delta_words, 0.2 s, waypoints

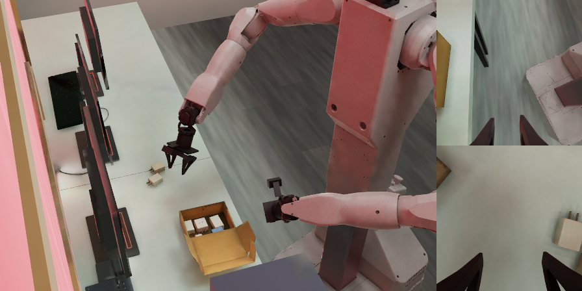R -152 1442 1553, -26 89 -37, -82 0 57, 57. L 184 1416 1315, -16 75 64, 97 -1 25, 23. Base. Head -44 60. Camera 1548, 0 65 76, 100 0 0

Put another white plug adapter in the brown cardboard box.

R left 25 up 4 away 20 tipnear 1 cw 6 tipleft 1 open 1 L right 0 tipaway 0 open 1 B500500500
